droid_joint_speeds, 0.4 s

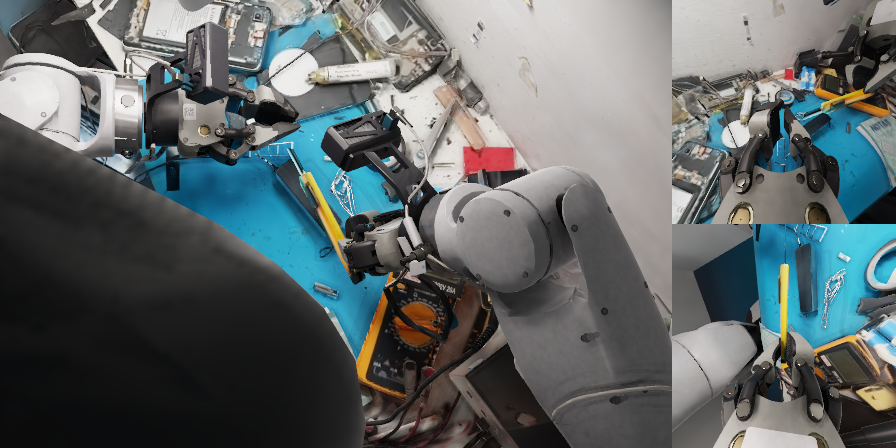R joints -46 -55 34 -104 -13 0 79, 288 -22 104, -23 53 -82, 73 -46 -51, 7. L joints 91 -60 -71 -94 70 -40 4, 373 95 93, 49 -84 -23, -84 -53 11, 0. Camera 182 -65 934, 14 8 -99, 48 -88 0

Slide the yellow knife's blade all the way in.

[0.11, 0.05, -0.13, 0.01, 0.07, 0.01, -0.08, 1.00, -0.04, 0.03, 0.07, 0.02, -0.03, 0.05, 0.02, 1.00]
